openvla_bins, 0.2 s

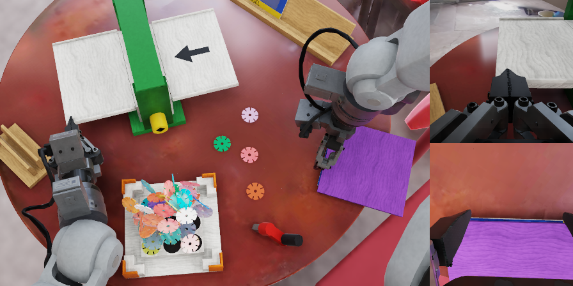R 209 9 1029, -10 37 92, 31 -87 39, 91. L -269 -42 982, -25 -73 64, 96 -24 10, 0. Camera 971, 0 -41 -91

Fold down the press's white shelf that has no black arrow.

128 130 127 127 128 128 234 128 128 128 128 128 128 0
